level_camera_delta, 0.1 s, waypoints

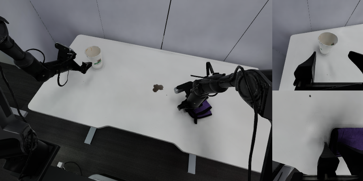R 260 662 294, 6 100 5, 93 -7 36, 33. L -275 555 509, 43 52 74, 87 -1 -50, 99. Camera 685, 0 86 51, 100 0 0

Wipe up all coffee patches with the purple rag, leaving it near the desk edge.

R500520500500502500499 L500500499500500501501
